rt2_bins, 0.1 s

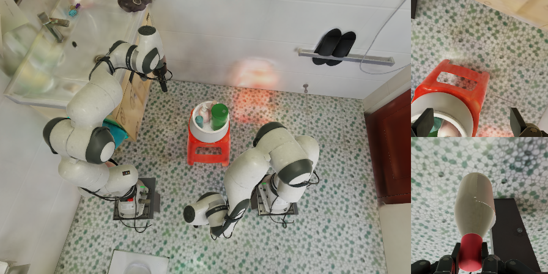R -157 -108 489, -1 -48 -88, 100 -3 1, 27. L 507 197 771, -1 0 -100, 97 23 0, 89. Camera -183 -12 1727, 37 -1 -93, -3 -100 0

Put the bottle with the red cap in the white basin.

0 131 130 132 128 127 129 255 128 128 128 128 128 128 0
